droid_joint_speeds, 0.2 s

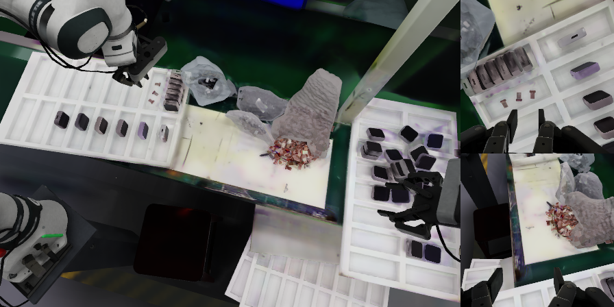R joints -33 18 27 -115 33 114 -125, 550 -315 204, -12 63 -77, 98 18 0, 66. L joints 8 2 -7 -139 2 142 87, 487 396 145, 0 1 -100, -100 -4 0, 30. Camera 245 -95 853, 27 20 -94, 58 -81 0

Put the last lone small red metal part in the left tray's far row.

[0.00, 0.00, 0.00, 0.00, 0.00, 0.00, 0.00, 0.25, 0.03, 0.00, -0.03, 0.00, 0.00, 0.01, 0.00, 0.66]
